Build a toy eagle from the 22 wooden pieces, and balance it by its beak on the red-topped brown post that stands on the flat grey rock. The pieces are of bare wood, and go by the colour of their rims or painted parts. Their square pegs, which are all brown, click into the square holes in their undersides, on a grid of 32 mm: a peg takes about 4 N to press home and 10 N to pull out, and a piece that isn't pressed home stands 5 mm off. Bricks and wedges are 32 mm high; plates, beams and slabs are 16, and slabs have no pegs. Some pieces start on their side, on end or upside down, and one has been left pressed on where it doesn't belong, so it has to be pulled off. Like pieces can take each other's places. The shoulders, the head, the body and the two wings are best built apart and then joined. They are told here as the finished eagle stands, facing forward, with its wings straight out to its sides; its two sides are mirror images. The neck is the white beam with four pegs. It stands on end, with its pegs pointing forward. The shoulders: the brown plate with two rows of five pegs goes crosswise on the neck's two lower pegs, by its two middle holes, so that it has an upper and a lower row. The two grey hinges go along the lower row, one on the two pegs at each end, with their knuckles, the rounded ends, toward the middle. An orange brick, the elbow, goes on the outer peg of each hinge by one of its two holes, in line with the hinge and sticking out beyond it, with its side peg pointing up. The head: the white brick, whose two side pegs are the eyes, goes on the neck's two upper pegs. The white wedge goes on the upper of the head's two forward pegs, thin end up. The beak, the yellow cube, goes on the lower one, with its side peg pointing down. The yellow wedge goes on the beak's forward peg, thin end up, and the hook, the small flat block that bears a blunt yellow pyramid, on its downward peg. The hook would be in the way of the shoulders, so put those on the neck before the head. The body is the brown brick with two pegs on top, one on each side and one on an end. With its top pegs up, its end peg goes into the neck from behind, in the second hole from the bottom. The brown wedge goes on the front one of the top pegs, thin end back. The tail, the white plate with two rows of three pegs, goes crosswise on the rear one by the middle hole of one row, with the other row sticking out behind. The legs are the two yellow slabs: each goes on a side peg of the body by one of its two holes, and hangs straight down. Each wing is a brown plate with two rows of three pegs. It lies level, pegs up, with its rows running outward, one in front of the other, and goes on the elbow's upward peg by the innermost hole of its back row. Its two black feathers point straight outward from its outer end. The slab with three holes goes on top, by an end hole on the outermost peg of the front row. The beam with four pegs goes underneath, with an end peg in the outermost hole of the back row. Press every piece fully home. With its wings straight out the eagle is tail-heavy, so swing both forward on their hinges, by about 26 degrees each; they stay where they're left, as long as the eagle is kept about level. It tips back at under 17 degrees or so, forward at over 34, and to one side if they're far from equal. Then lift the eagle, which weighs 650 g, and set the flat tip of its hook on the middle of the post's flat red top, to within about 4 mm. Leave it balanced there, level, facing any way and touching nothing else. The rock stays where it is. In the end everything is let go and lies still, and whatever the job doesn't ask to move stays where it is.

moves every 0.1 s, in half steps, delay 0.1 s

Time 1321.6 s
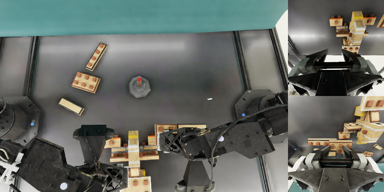C573 R529647258490599509401490496045 L474641235498600501600502506055

R508550499 L497514506
R502554512 L499512504
R502544516 L499514506
R502538518 L499512506
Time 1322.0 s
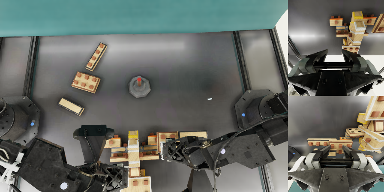C573 R530654256488599510401489494045 L474641235498600501600502506055

R500526516 L499510504
R502522514 L497512506
R504516513 L499510504
R504512513 L497512504
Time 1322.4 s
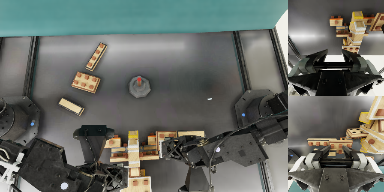C573 R529657257488599510401489494045 L474641235498600501600502506055

R505510509 L499510506
R505508511 L499512506
R505508511 L499512506
R505508509 L497512504
R505508509 L499512506
R507510511 L499512506
R503508508 L499510504
R503508510 L499512504
R505508509 L499512506
R505508509 L497512504
R505508509 L497512504
R505506511 L499512506
R505508509 L497512504
R503508508 L499512506
R505508509 L497512504
R505508509 L499510506
R505508509 L499510506
R505508511 L497512506
R505508509 L499512506
R505508509 L499512506
R505508509 L499510504
R505508509 L499510504
R505508511 L499512506
R502510514 L499512506
R499512520502498498490 L499510506
R495512524 L499510504
R495514522 L497512506
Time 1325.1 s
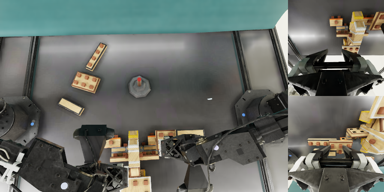C573 R529658258488599510401489494045 L474641235498600501600502506055

R499516520 L499510506
R502514518 L497512506
R502514518 L499512506
R502516518 L497512504
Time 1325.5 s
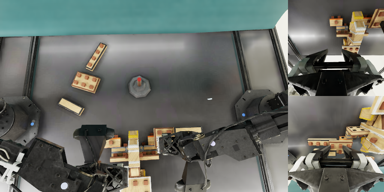C573 R528659260488599509401488493045 L474641235498600501600502506055

R504518517 L499512506
R506520515 L499510504
R504520513 L497510504
R507518511 L497510504
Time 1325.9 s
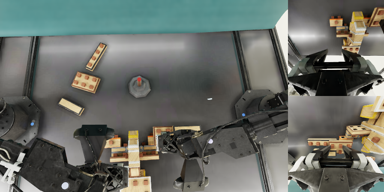C573 R527660261488599509401488493045 L474642236498600501600502506055

R505516511 L499508506
R507516511 L497510504
R507518511 L499506504
R505514509 L497508504
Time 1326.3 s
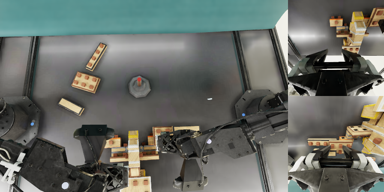C573 R527662261488599509401488493045 L474642236498600501600502506055

R507514511 L499506504
R507514511 L497510504
R500500500500500500490 L497506504
L497508504
R500500502 L499506504
R502498502 L497510504
L499506504
R504498513502500498490 L497508504
R507496525506502497490 L497510504
R505500523506502497490 L499506504
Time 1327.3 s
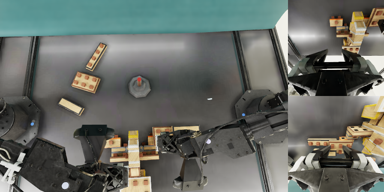C573 R527662262489599510401489492045 L474642236498600501600502506055

R503500523 L499506504
R503504523 L499508504
R503508523 L499508504
R497508520 L498508502
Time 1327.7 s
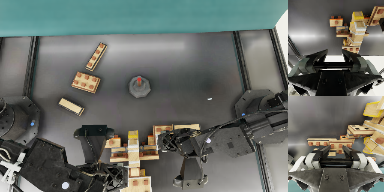C573 R527662263489599511401490492045 L474642236497600501600502506055

R498510516500504500490 L499506504
R496514512 L497506504
R495512509 L497506504
R498516512 L499508506
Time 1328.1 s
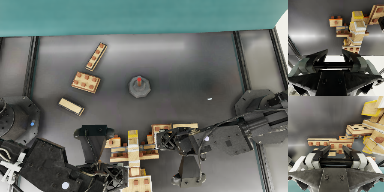C573 R526662263488599511401488492045 L474642236497600501600502506055

R496512512 L499508504
R496508512 L497508504
R500508512499502494490 L497508504
R500506516495502491490 L497506504
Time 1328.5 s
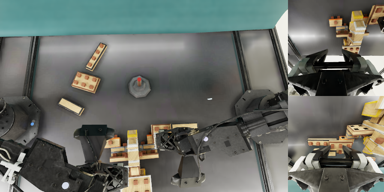C573 R526663263488599511401489492045 L474642236497600501600502506055

R498504514493504489490 L497506506
R498502512491504489490 L499506504
R498504512492504487490 L499506504
R498506512492504487490 L500506502
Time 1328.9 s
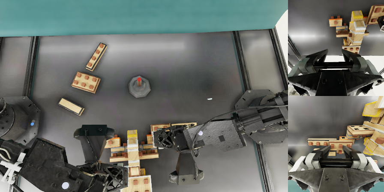C573 R526663264493600506401494491045 L474642236497600501600502506055

R496506512493504489490 L497508504
R498506512493504491490 L499506504
R501504508493504491490 L497506504
R503506508495504491490 L497506504
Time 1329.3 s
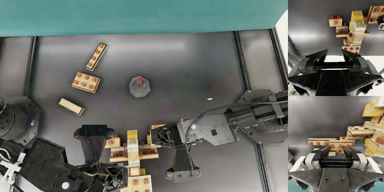C573 R525663264499600501400499492045 L474642236497600501600502506055

R503506506499502494490 L497506504
R504508503 L497508506
R504508503 L499506504
R503508505 L499506504
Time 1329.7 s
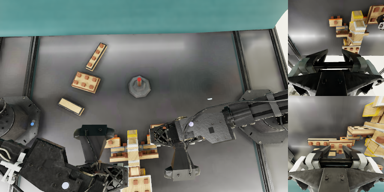C573 R525662264501600499400501492045 L474642236497600501600503506055

R503508505 L498506502
R505506505 L497508504
R500500500500500500490 L499510504
R500500500 L499508504
L499506504
L497506504
R502502502 L499506506
L497508504
L497508504
L497508504
L497508504
L499506504
L499506504
L498506502
L499506504
L500506502
L499506504
L499506504
L499506504
L499506504
L497506504
L499506504
L499506504
L497508504
L498506502
L498504502
L498506502
L498504502
L498506502
L497506504
L498506502
R502504500 L500506502
R500506502 L498506502
R504512503500500498490 L498504502
R508516503501500496490 L497506504
R508514501 L498506502
R512518502501500492490 L497506504
R514522502501502492490 L498504502
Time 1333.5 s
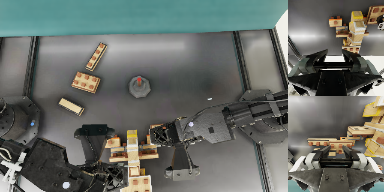C573 R525663264500600499400500491045 L474642236497600501600503506055

R514520504497502492490 L498506502
R512516504493502491490 L498504502
R512512504498502488490 L498504502
R512516504504502484490 L498506502
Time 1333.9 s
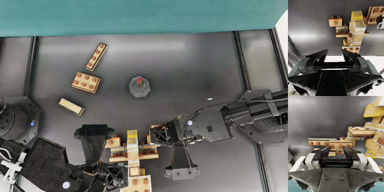C573 R525664264502600497400502491045 L474642236497600501600503506055

R514518502509502491490 L498504502
R514522504512502498490 L497504504
R517526506506502501490 L500504502
R500500500500500500490 L498506502
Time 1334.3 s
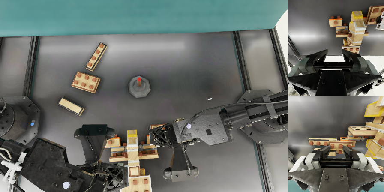C573 R525664264501600501400501491045 L474642236497600501600503506055

R500500500500500500490 L498504502
L500504502
R504506501 L498504502
R504506501 L500504502
